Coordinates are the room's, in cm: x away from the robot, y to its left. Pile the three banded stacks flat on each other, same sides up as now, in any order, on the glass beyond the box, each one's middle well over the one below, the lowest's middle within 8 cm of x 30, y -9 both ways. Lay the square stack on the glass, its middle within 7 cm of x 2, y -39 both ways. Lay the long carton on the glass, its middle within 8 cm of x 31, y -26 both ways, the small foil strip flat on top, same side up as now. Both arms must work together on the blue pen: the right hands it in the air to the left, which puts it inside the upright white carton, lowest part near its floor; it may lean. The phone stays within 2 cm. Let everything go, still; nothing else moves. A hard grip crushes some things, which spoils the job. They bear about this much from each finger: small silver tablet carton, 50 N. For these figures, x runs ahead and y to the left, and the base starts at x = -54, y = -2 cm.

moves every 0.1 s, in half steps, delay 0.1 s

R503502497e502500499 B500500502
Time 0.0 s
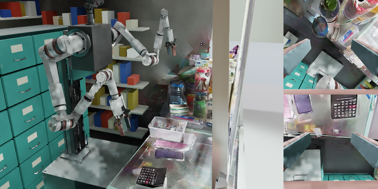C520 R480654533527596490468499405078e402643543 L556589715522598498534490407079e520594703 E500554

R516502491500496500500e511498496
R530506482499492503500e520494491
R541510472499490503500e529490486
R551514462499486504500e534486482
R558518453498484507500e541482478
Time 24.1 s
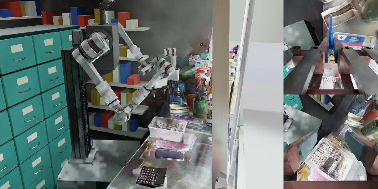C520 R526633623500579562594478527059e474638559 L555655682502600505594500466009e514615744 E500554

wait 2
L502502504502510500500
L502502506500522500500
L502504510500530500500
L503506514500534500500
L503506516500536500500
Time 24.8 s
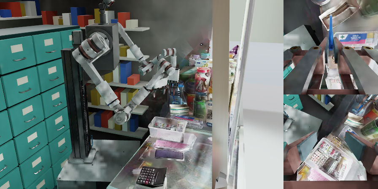C520 R526633623500579562594478527059e474638559 L556655684502600505587501450009e515614747 E500554

L503504516502536500500
L503504516502536500500
L505506514500536502500
L505506514500536502500e499504514
L503504516500536500500e494510510
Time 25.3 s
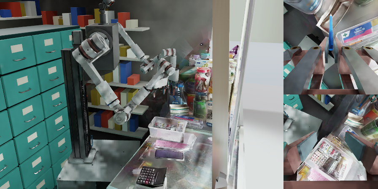C520 R526633623500579562594478527059e474638559 L557656688503600504564502423009e518612755 E500554

L501506514500536500500
L503506514500536500500
L503506514500536500500
L503506514500536500500e492510510
L503506516502536500500e490514504
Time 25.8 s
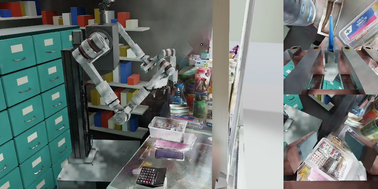C520 R526633623500579562594478527059e474638559 L557658691504600503533502406009e518612760 E500554

L501508512500536502500
L503506514500536500500
L503504516500536500500
L503504514500536500500e492510508
L505506514500536500500e488514503
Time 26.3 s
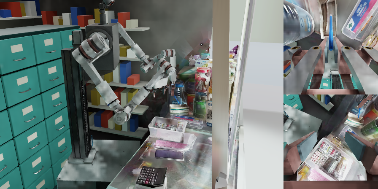C520 R526633623500579562594478527059e474638559 L558659695504600502499502400009e518612764 E500554

L498508510500536502500
L501506512500536502500
L503506516500536500500
L505504516500536500500e492508510
L503504516502536500500e490512504
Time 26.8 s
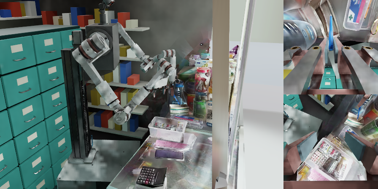C520 R526633623500579562594478527059e474638559 L558660698504600501464502407009e517612769 E500554

L500506510500534500500
L503506514500536500500
L503506516500536502500
L503506514500536502500e492508506
L503506514500536500500e488514503
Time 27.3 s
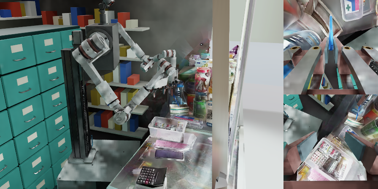C520 R526633623500579562594478527059e474638559 L559662702503600500434502425009e517612773 E500554

L501508512500536500500
L503504514500536500500
L503506516500536500500
L503506514500536500500e494506506
L503506514502536500500e492510500
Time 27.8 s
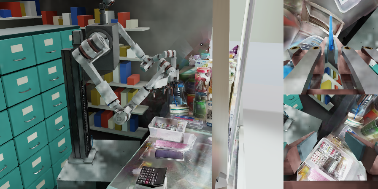C520 R526633623500579562594478527059e474638559 L559663705502600499412502453009e516612777 E500554

L500508508500534502500
L500506510500536502500
L503506512500536500500
L502512508500526500500e490512498
L502516508502518500500e484522491
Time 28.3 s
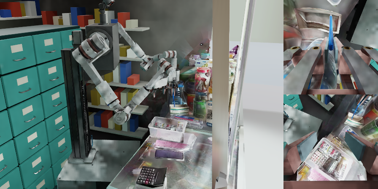C520 R526633623500579562594478527059e474638559 L560665708501600498401501484009e516612779 E500554

L498518502500514500500
L500510502500508500500
L500510500
L500512498e485520487
L500512498e483522483
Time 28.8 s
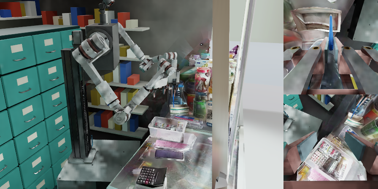C520 R526633623500579562594478527059e474638559 L560668709501600499400501493009e514614778 E500554

L498512494
L500510498
L500510498
L500508496
L500508498e489514488
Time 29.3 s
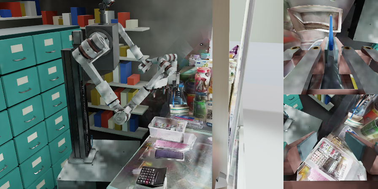C520 R526633623500579562594478527059e474638559 L560671708501600499400501492009e512617776 E500554

L500508498e487516487
L498506498
L498506498
L500506498
L500504500
